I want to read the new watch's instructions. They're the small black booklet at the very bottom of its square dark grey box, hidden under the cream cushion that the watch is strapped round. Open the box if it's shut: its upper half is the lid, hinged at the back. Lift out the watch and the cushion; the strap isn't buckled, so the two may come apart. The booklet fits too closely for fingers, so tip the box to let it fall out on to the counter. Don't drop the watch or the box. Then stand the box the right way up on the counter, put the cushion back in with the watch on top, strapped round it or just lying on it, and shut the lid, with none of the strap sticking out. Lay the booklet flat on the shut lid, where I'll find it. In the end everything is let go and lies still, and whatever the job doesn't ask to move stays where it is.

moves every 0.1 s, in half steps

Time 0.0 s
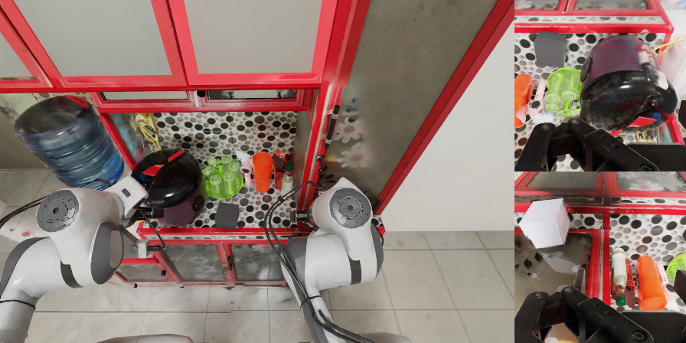C551 R540676348501589545400502498087e558626200 L416670348498587548400498499087e435627198

R501524508495494488492 L509518511498490494493
R503546516490488475492 L519538521495478488493
R504566526484482465486 L528554532493470484487
R504576536481480459493 L533562542493464482493
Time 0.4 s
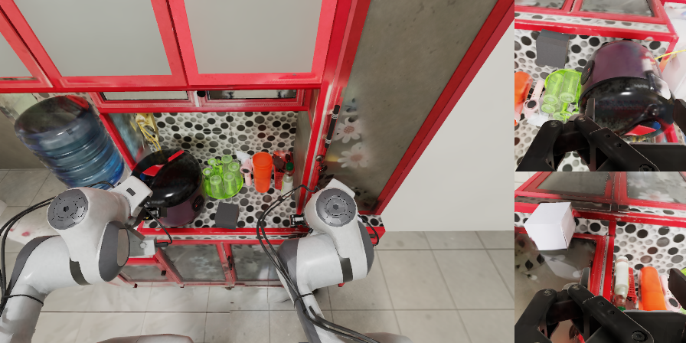C551 R540682348508591541401512493075e556623204 L418675349498589546401503490076e435625200

R505578542481478457486 L533564546493462480487
R509578547479478457493 L531564548491462479493
R509574549479478457485 L529564548491462479487
R507570551479478457489 L529562548493460480493
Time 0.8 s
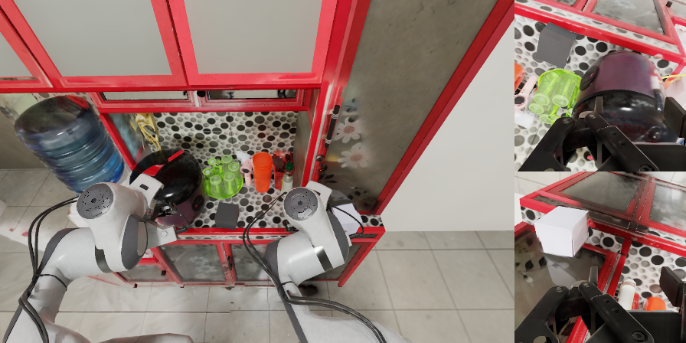C551 R541694352525591534407532481061e551615215 L423684354499591542405512472061e437618209

R505568550479478459485 L531562548493460480487
R503568552479478459492 L531562546493460478493
R501570552479478459485 L533562546493462478488
R499572552480480461492 L531562548493462480493
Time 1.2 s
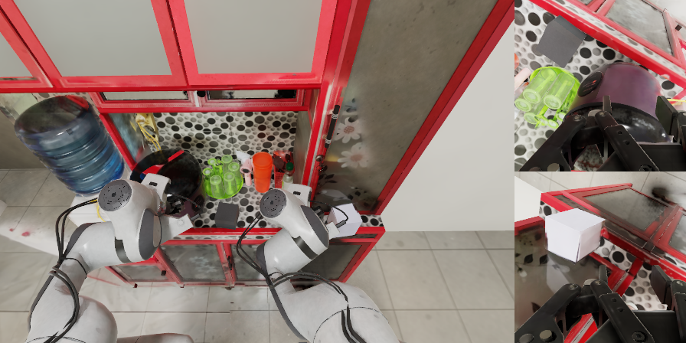C551 R543703356539587530418548468048e545608227 L427693359501592538412520456050e438611217

R495574552480480463486 L531562548493462480487
R495574552480482463493 L533560550493460480493
R493574552480482463483 L533558552493460480488
R493576552480482463490 L533556554493460478493
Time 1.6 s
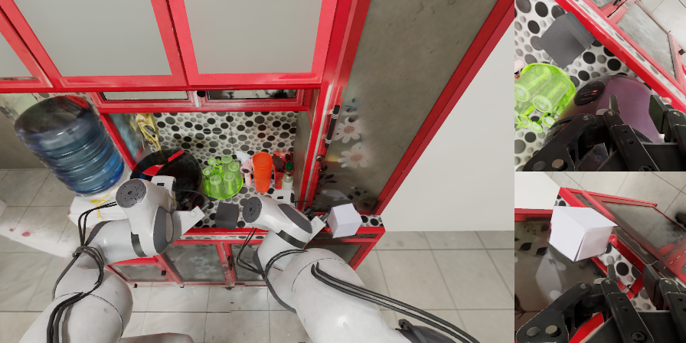C551 R544716361556578528437562453027e541603246 L433704364504594535426526438034e438606230

R467566546492476473491 L535556556491462477486
R441554544503470484500 L535558556491462477490
R421544539513464491494 L534558558493462480486
R412538537520460495494 L536558558493462480492
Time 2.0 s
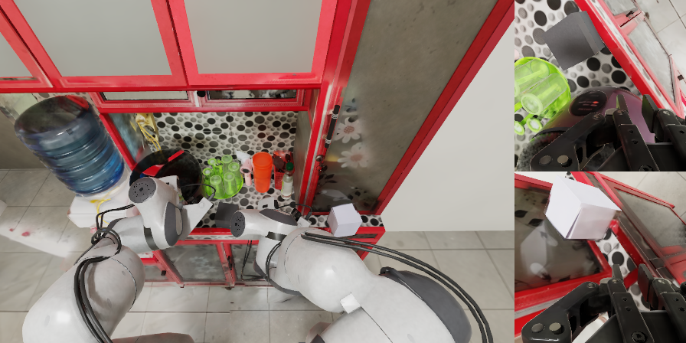C551 R536724366559571538453569444020e541602261 L437713369508595531442530424019e438602243

R410538534522458497500 L536560560493462480486
R412542533522456499500 L536564560493462478493
R416544529520458499495 L534570564493464480486
R418548525518460501495 L532578566495466482492
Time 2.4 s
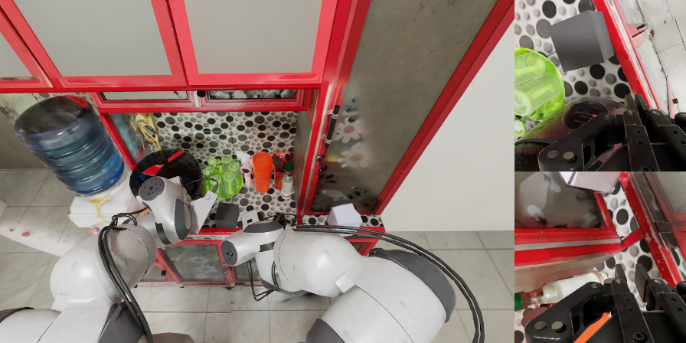C551 R524728370551564558468576444016e542602267 L441722374511595529458531415006e437600256

R439538520512472503500 L526562558497474486494
R441536520512472501500 L522566558499480488500
R436532526514470499500 L520570559499486490500
R444526525514476499500 L517558551501490492500
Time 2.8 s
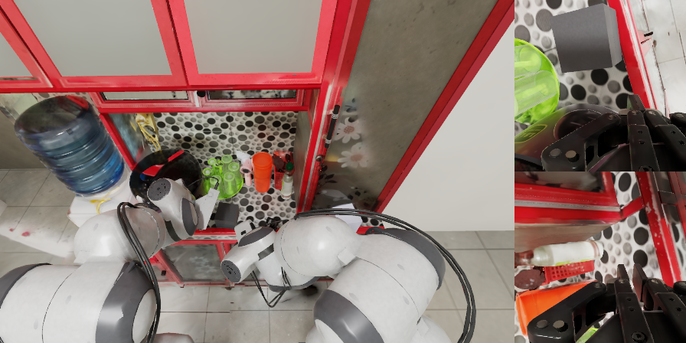C551 R514734372538559571480581444012e546603278 L443733380514595528470531410000e436601272

R434530524514474501494 L515566555500494496500
R424532525516468499494 L508572557
R434526524514474501495 L507560551
R430534524516472501500 L507562551
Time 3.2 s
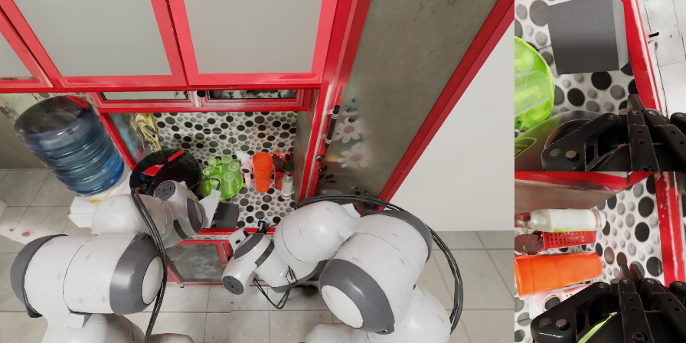C551 R505738374526553581489585448006e548606289 L443743385514595527473530409000e435605285

R424536527518468499500 L507564551
R414542531522462499494 L509564549
R408550528520458499494 L507566547
R406554530520458499495 L506546538
